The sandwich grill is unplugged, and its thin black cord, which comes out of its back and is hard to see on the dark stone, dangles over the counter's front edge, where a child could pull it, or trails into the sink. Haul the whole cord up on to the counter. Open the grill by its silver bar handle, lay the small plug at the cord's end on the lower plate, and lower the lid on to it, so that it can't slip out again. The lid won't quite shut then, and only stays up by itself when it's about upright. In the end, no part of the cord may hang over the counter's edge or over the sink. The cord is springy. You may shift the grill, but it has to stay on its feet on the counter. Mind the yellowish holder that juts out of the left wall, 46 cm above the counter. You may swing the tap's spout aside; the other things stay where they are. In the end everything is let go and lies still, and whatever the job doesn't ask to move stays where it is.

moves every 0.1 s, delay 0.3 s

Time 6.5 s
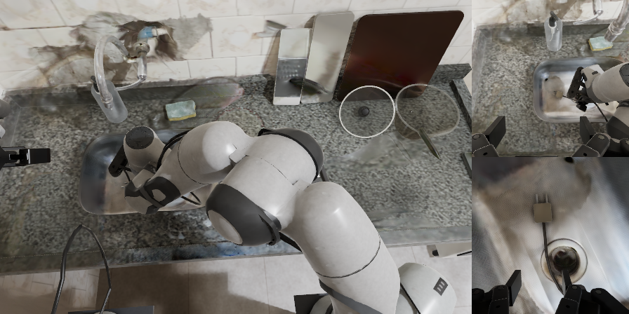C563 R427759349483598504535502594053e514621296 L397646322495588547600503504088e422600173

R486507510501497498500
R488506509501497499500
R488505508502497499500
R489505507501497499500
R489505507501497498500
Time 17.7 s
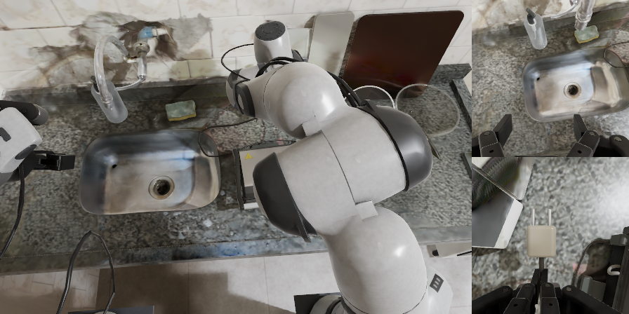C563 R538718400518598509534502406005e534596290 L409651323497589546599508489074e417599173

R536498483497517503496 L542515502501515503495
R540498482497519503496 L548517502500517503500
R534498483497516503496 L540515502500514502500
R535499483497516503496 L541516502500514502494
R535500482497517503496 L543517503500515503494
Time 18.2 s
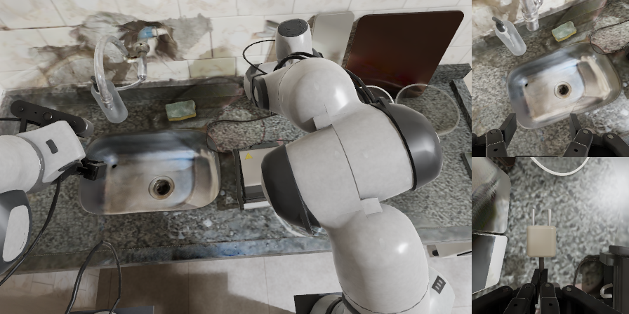C563 R552719400519598505516502401005e537595292 L424656323501589546595514472067e411599173

R538501481497519502496 L548519502499516504500
R531501482497516502496 L540516501499514503500
R530503479498516502496 L542516502499514503495
R528504475498517503496 L543516503499515503495
R530506471498519503496 L549517503499516503500
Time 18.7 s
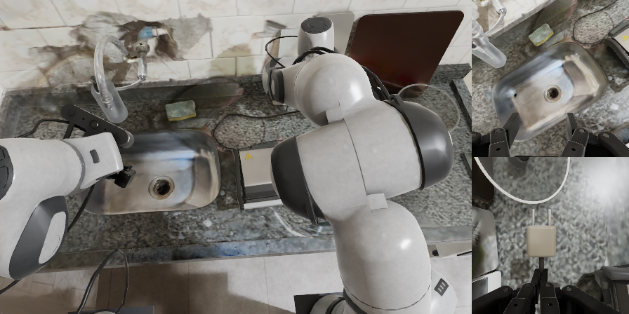C563 R565719399519598502498502400005e540595293 L438661324504589546588518456061e406594178

R525504474498516503496 L541514502499514503500
R525504471498516502496 L542515502499514503500
R524505469498517503496 L544515502500514504500
R525506465499519503496 L549516501501515504500
R519504469499516503496 L541513501500512503500
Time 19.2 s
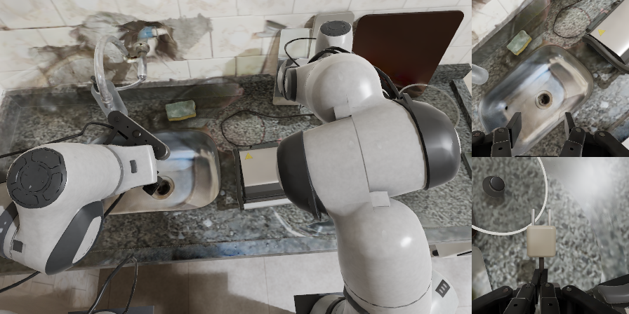C563 R576720394519598498480502402005e542595294 L452668325507589544578522442056e404588187

R520504468499516503496 L540516499501512504500
R520504467500517503496 L540519498503512505500
R522504464501519503496 L544522496505513506500
R517503469501516504496 L536519496504510505500
R515504466501516504496 L536522495505509505500
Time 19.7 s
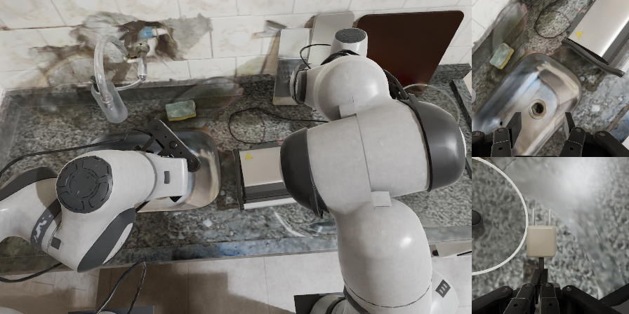C563 R585723387519598493463501407005e543595294 L465673325510589544568527431056e406582195

R512504464501517504496 L536523495507509505500
R513506460501519504496 L538526494508509506500
R509504465501516504496 L530522495507507505500
R506505463501516505496 L530524494506507505500
R504506460501517505496 L532524495507508505500
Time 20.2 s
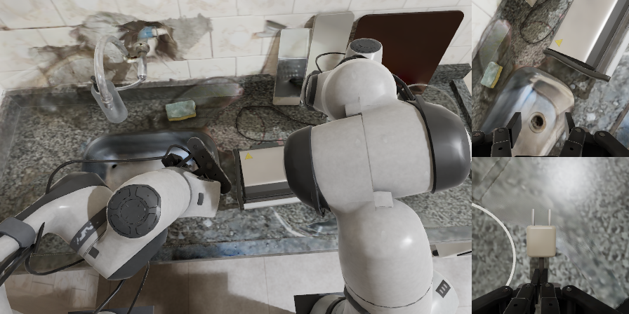C563 R594726379518598490447502416005e544594294 L479681323510587549555536425056e413579202

R503508456501519505496 L536526494508509505500
R502506461501516504496 L531521496506507504500
R501506460501516504496 L533521496506507504500
R500507459501517504496 L536521496507508504500
R500509456501519504496 L540524495508509505500
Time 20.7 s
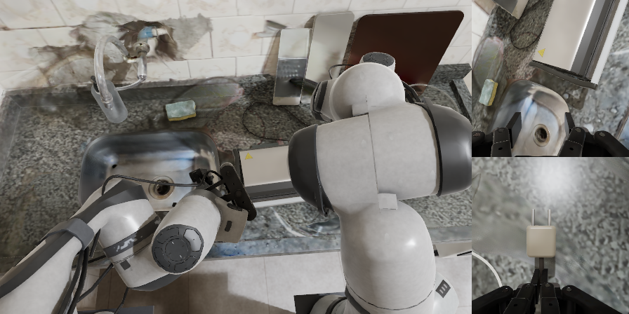C563 R599730370516598487432502427005e546593293 L490690319509582556543547423056e426578205

R499506462501515504496 L533519496507507504500
R498507464502514504496 L533519497507507504500
R497508466502514504496 L534518498509508504500
R497510465502515504496 L537520497511509505500
R496507470501512504496 L529516499510507505500
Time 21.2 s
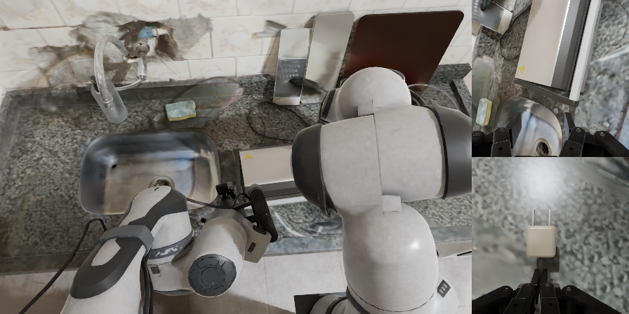C563 R603735359514598485420502439005e546592293 L503700316511579560531555422056e441582206

R496507474501510504496 L526515501510506505500
R496506479501508504496 L524513502510505504500
R495507482501507504496 L524512503509505504500
R495507483501507504496 L522511503508505503500
R495507485501506503496 L519509504508504503500
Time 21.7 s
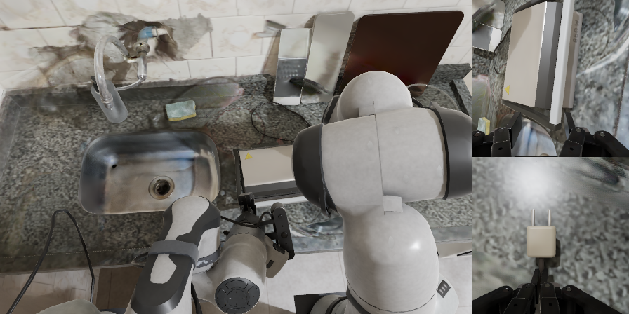C563 R604739352512598484414502449005e547592293 L514707313513576564520561424056e454589202

R495506486501505503496 L516507504507503502500
R496505487501505503496 L514506504506503501500
R496505488501505503496 L513506504505502501500
R496505488501504503496 L512506504504502501500
R496505488500504503496 L512506504504502501500
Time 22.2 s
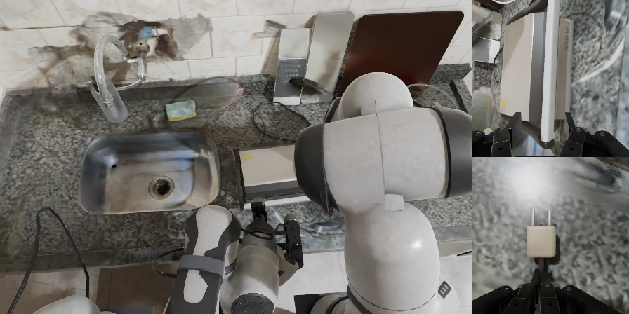C563 R604741349510598484412502453005e547592293 L520711312513572568513567427056e461596198

R496505488500504502496 L511505504504502501500
R497504489500504502496 L509504504503501500500
R497503489500503502496 L507503504
R497502489500503502496 L506502504
R497502490500503502496 L505502504
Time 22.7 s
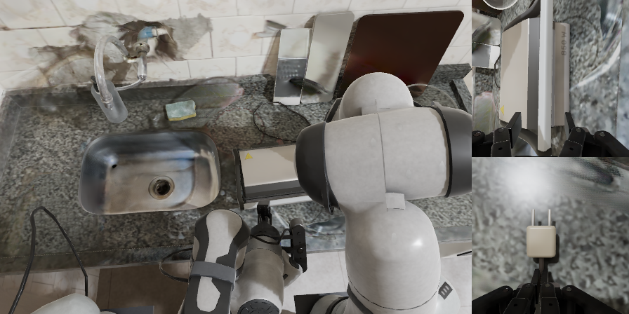C563 R604742349510598484411501454005e548592293 L523713312514570570510569428056e463600196

R497502490500503502496 L505501504
R497501491501503502496 L504501504
R497500494 L503501503
R496499496 L502501501
R496498497
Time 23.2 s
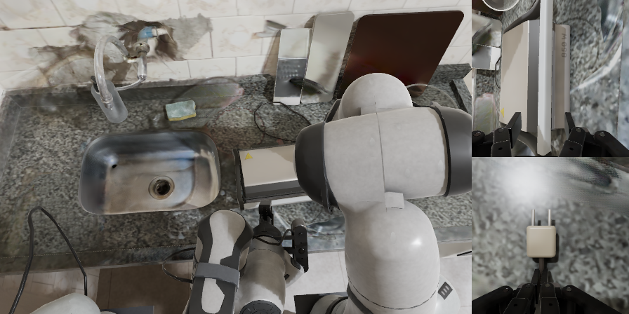C563 R604743347509598484410501456005e548592294 L524714312514569571510570429056e465601196

R497498498
R497498500
R498498502
R499499503
R500499502
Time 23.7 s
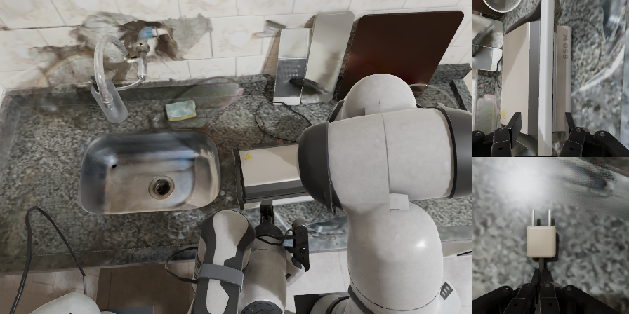C563 R603743345508598484410500457005e548592293 L525714313514569571510571430056e466603195

hold
hold
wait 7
R501500501499499500531 L500503502
R501500501499499500531 L501506506
R501500501499499500528 L504514513500501500500
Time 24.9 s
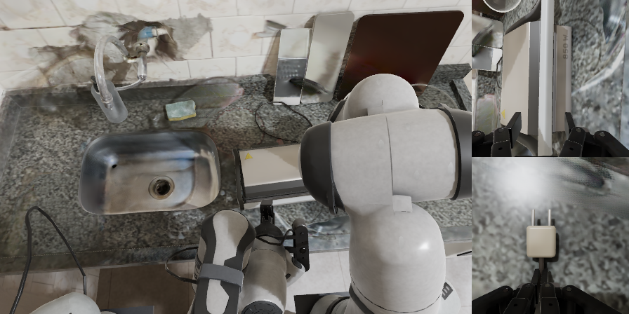C563 R603742346507599485410500457005e549591292 L525714313514569571510571430056e466603195

R501500500499499500519 L506522521
R502491499501499501521 L508527526
R503481498503499502513 L508528529
R504466498507500503520 L507522525
R502454497510500505513 L507517518
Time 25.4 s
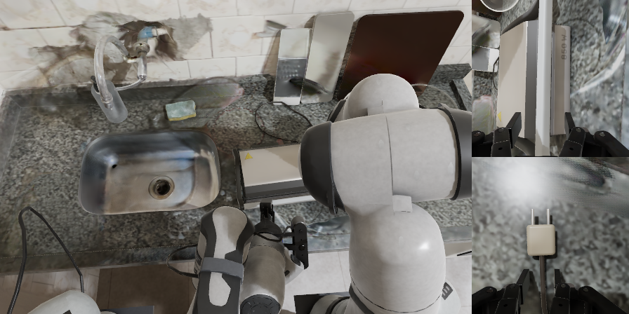C563 R603742346507599485410500457034e549590292 L525717315515570570510569429056e469604198

R497450494511500507509 L506512513
R492453492511500508500 L506508508502501501470
R488459491510501508500 L505506505502501501470
R484475492507489508500 L503505504501500500473
R481488494505477507500 L502505504501500500483
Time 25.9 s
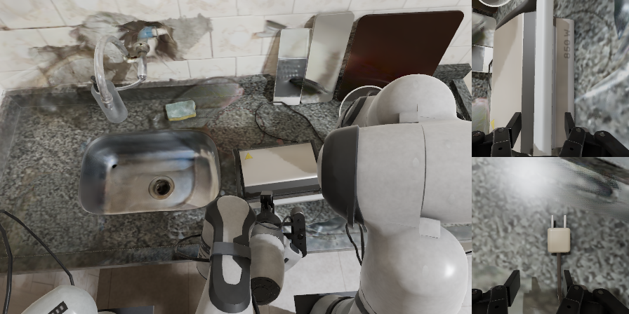C563 R608730348507599492411503455055e554584283 L526723322515570570510570429054e476609203

R482498496503460506500 L501497506499500500492
R487501497502448503500 L501489508497500500500
R492502498501445502500 L501475512494500500500
R495502498501447502500 L500461516491500499500
R496501498501453502500 L500453520490500499500
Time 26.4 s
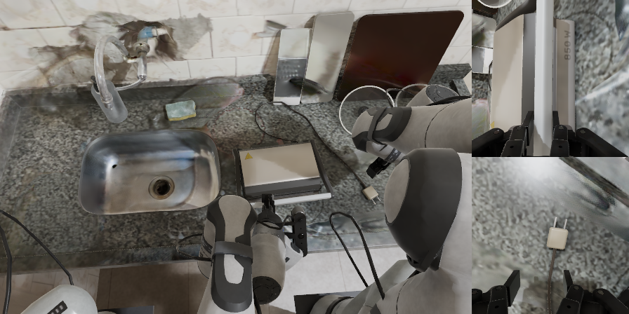C563 R607721346501600498425500434055e567576269 L527723322515570570510570429026e476609204

R496501498501455501500 L499447526488499499500
R496500498501455501500 L497446531487499499500
R495501499501456501500 L496447534487499499500
R495501498501456501500 L494449539487500499500
R496501498501455501500 L493452541487500500500
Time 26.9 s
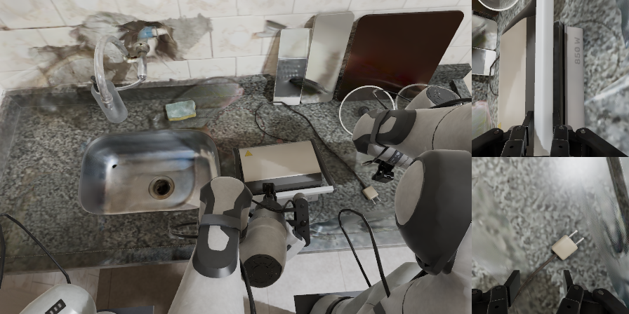C563 R606722346501600499479499402055e569576268 L527713325517575564510563423026e468595215

R496501498501456501500 L492457540488500500500
R496501498501456501500 L492463540487500501500
R496501497501455501500 L492467539487500501500
R496501497501456501500 L493471536487501501500
R496501497501456501500 L493476537488501501500
